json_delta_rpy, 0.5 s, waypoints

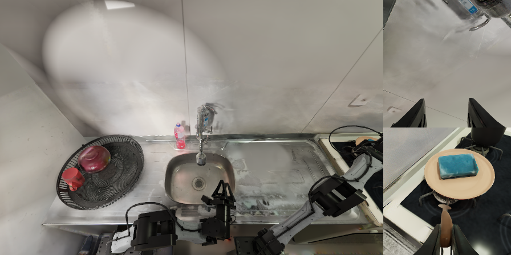R 357 -877 356, 47 -73 -50, -84 -54 1, 11. L 206 -159 328, 98 -16 13, 0 62 78, 39. Camera -59 -40 1013, 66 3 -75, 0 -100 -3

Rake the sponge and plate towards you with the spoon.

{"right": {"position": {"x": -1.9, "y": -3.9, "z": 13.5}, "rotation": {"roll": -2.4, "pitch": -1.6, "yaw": -0.1}, "grip": 0.00}, "left": {"position": {"x": 0.0, "y": 0.1, "z": 0.1}, "grip": 0.41}}
